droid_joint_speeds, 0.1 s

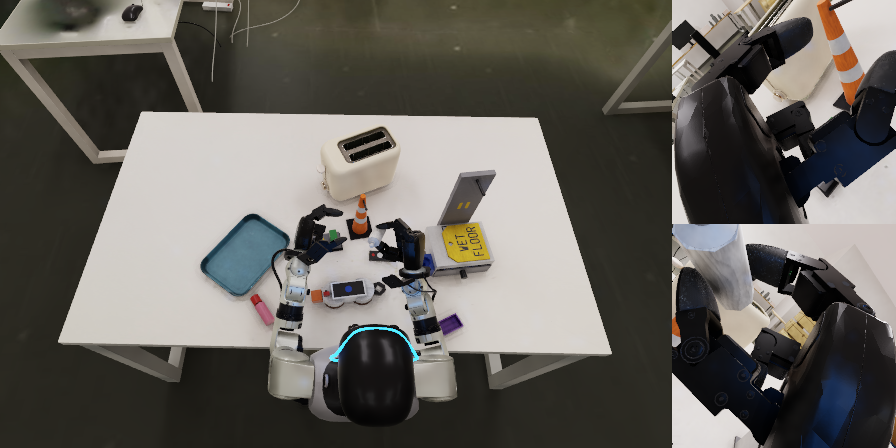R joints -9 -14 10 -7 -19 -11 -18, 338 -47 205, 51 86 -7, 49 -23 84, 28, tips 5 67 131, 3 104 127, -40 45 61. L joints -18 9 -4 -6 4 17 -2, 372 43 174, 25 -96 -11, -89 -18 -43, 51, tips -5 -56 132, -7 -116 135, -41 -42 56. Camera -120 48 1046, 50 1 -87, 1 -100 0

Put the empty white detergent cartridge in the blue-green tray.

[-0.41, 0.34, 0.21, 0.86, 0.27, -0.66, -0.06, 1.00, 0.000, 0.000, 0.000, 0.000, 0.000, 0.000, 0.000, 0.000, 0.000, 0.00, 0.00, 0.00, 0.00, 0.00, 0.00, 0.00, 0.49, 0.000, 0.000, 0.000, 0.000, 0.000, 0.000, 0.000, 0.000, 0.000]
